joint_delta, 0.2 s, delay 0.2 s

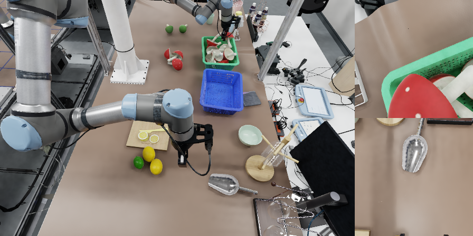R joints 101 -96 110 -107 131 -8, 434 -835 332, 10 -6 -99, -1 -100 5, 52. L joints -53 -138 -70 -92 -108 -25, 725 295 145, 20 22 -96, -33 -90 -27, 75. Camera 420 -1130 1011, -3 57 -82, 100 6 1

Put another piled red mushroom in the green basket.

R500500500500500500499 L514498535463507488461
